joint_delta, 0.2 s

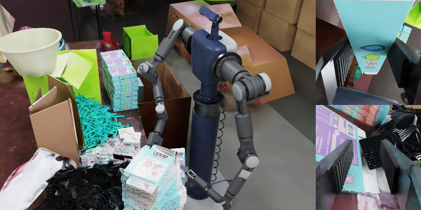R joints -46 107 0 -56 -29 25 37, 498 269 67, 58 75 -31, 70 -27 66, 32. L joints -80 -77 104 -38 -130 87 41, 245 216 -101, 36 -93 8, 34 21 92, 35. Camera 869 1473 1329, -28 -78 -56, -94 34 0

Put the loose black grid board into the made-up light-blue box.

R494499536508568494515502 L505502501487497494492497
